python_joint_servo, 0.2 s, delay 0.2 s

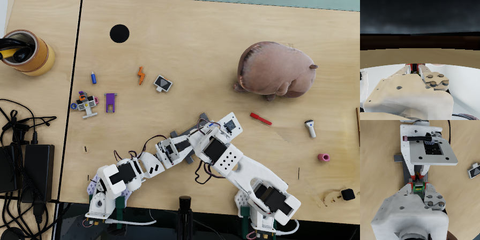R joints -58 -7 -2 87 -17, 129 -20 85, 11 11 -99, 82 56 15, 22. L joints 56 21 74 -91 93, 131 -7 46, 52 -85 -11, 85 52 0, 8. Camera 101 17 669, 12 1 -99, 7 -100 0
right.servo_j([-1.021, -0.128, -0.043, 1.510, -0.301])
right.gripper.move(0.022)
left.servo_j([0.971, 0.372, 1.294, -1.580, 1.626])
left.gripper.move(0.008)

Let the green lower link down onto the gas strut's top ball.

right.servo_j([-1.021, -0.129, -0.037, 1.506, -0.300])
right.gripper.move(0.019)
left.servo_j([0.965, 0.483, 1.211, -1.612, 1.627])
left.gripper.move(0.001)
